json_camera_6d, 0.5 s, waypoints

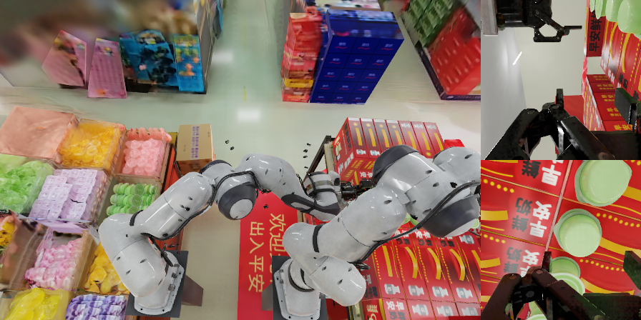R 784 201 1063, -3 51 86, -23 -84 49, 78. L 561 119 1089, 99 -8 7, -2 51 86, 59. Camera 1321, 1 -51 -86
{"right": {"position": [0.784, 0.201, 1.063], "rotation": [-0.972, 0.190, -0.141, -0.235, -0.840, 0.488], "gripper": 0.078}, "left": {"position": [0.561, 0.119, 1.089], "rotation": [0.103, 0.858, -0.503, -0.022, 0.507, 0.861], "gripper": 0.059}}

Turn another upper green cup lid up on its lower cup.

{"right": {"position": [0.770, 0.206, 1.066], "rotation": [-0.953, 0.252, -0.167, -0.302, -0.823, 0.481], "gripper": 0.078}, "left": {"position": [0.561, 0.119, 1.089], "rotation": [0.102, 0.858, -0.503, -0.022, 0.507, 0.862], "gripper": 0.059}}
